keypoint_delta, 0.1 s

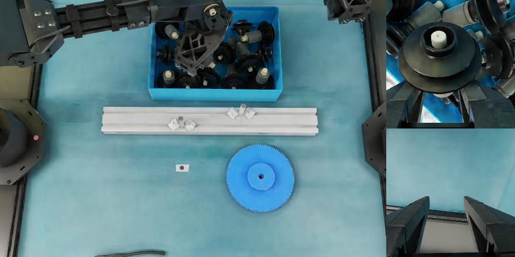R 268 624 432, -1 100 0, -12 0 99, 34. L 8 700 360, -2 100 -1, 54 2 84, 24. Camera 801, -2 96 27, 100 2 0

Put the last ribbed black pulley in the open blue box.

R500500500501501495500501504 L498494504491499482517500521
